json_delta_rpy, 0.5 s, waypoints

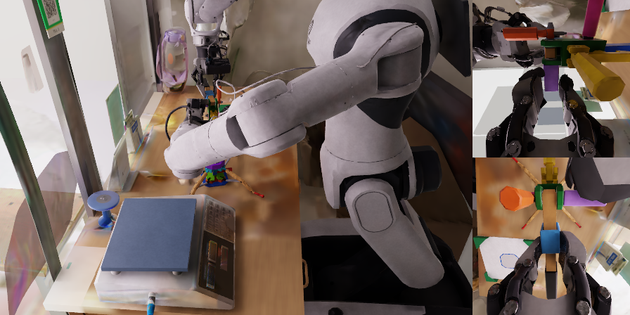R 404 -79 272, -7 32 -95, 96 28 3, 24. L 425 -3 279, 3 -100 -1, 2 1 -100, 19. Camera 245 1013 825, 6 -81 -58, -100 -7 0

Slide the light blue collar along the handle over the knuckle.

{"right": {"position": {"x": -5.1, "y": 15.7, "z": 2.0}, "rotation": {"roll": 0.0, "pitch": -0.1, "yaw": 0.2}, "grip": 0.06}, "left": {"position": {"x": 0.5, "y": 0.5, "z": 0.1}, "rotation": {"roll": -0.5, "pitch": 0.0, "yaw": -0.5}, "grip": 0.02}}
